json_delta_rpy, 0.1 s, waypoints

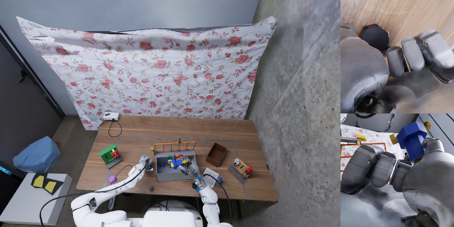R 381 -45 330, -5 89 46, -97 -16 19, 33, tips -53 -140 234, -51 -183 235, -22 -137 133, -3 -139 130, 16 -145 125. L 487 209 18, 4 42 -91, 100 -9 0, 75, tips -85 121 221, -86 209 221, -35 144 124, -15 144 123, 4 153 118. Camera -81 -19 1332, 65 3 -76, 3 -100 -2

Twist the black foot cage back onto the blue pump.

{"right": {"position": {"x": 0.5, "y": -0.5, "z": -0.2}, "rotation": {"roll": 0.2, "pitch": -0.3, "yaw": 0.0}, "grip": 0.00, "thumb": {"thumb_x": -0.1, "thumb_y": 0.2, "thumb_z": 0.1}, "index": {"index_x": 0.1, "index_y": 0.4, "index_z": -0.1}, "middle": {"middle_x": 0.0, "middle_y": 0.1, "middle_z": 0.1}}, "left": {"position": {"x": 0.0, "y": 0.0, "z": -2.0}, "grip": 0.37, "thumb": {"thumb_x": 5.6, "thumb_y": 12.9, "thumb_z": 0.6}, "index": {"index_x": 4.6, "index_y": -11.0, "index_z": 1.3}, "middle": {"middle_x": 0.0, "middle_y": 0.0, "middle_z": 0.1}}}
